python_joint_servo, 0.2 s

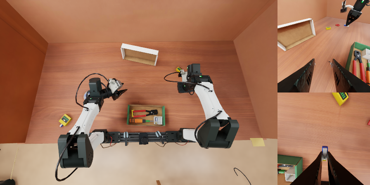R joints -2 87 63 -56 -1 -7, 300 -259 111, 18 1 -98, 8 -100 0, 13. L joints 0 74 34 -4 52 38, 304 119 146, 45 -78 -43, -87 -50 0, 44. Camera 39 25 878, 30 0 -95, -1 -100 0
right.servo_j([-0.037, 1.519, 1.108, -0.971, -0.021, -0.126])
right.gripper.move(0.013)
left.servo_j([-0.008, 1.293, 0.594, -0.068, 0.909, 0.656])
left.gripper.move(0.044)

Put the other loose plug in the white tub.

right.servo_j([0.071, 1.368, 0.966, -0.986, 0.016, 0.032])
right.gripper.move(0.000)
